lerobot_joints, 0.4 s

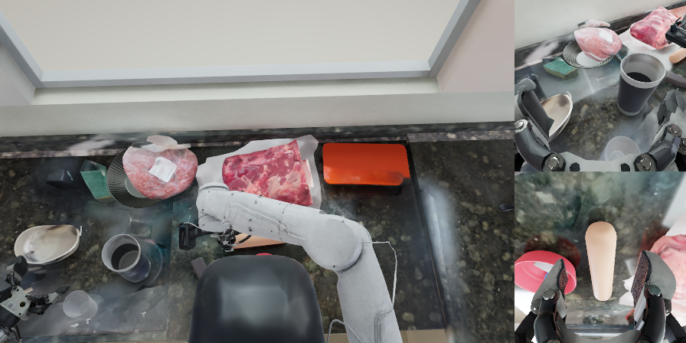R joints 15 -99 -32 -63 9 -24 68, 421 52 74, 2 -6 -100, 100 7 1, 73. L joints 160 -39 -144 -103 41 -47 29, 303 472 236, 84 -52 -14, -52 -85 0, 120. Camera 41 -13 1262, 44 -2 -90, -4 -100 0
{"right_j1.pos": 15.4, "right_j2.pos": -98.7, "right_j3.pos": -32.1, "right_j4.pos": -63.5, "right_j5.pos": 8.9, "right_j6.pos": -24.5, "right_j7.pos": 67.7, "right_grip.pos": 61, "left_j1.pos": 160.2, "left_j2.pos": -38.5, "left_j3.pos": -144.3, "left_j4.pos": -102.7, "left_j5.pos": 40.7, "left_j6.pos": -46.7, "left_j7.pos": 28.8, "left_grip.pos": 100}

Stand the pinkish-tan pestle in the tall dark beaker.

{"right_j1.pos": 15.1, "right_j2.pos": -98.7, "right_j3.pos": -32.2, "right_j4.pos": -63.1, "right_j5.pos": 8.9, "right_j6.pos": -25.3, "right_j7.pos": 67.7, "right_grip.pos": 60, "left_j1.pos": 160.0, "left_j2.pos": -37.5, "left_j3.pos": -145.2, "left_j4.pos": -100.9, "left_j5.pos": 41.3, "left_j6.pos": -48.6, "left_j7.pos": 29.4, "left_grip.pos": 100}
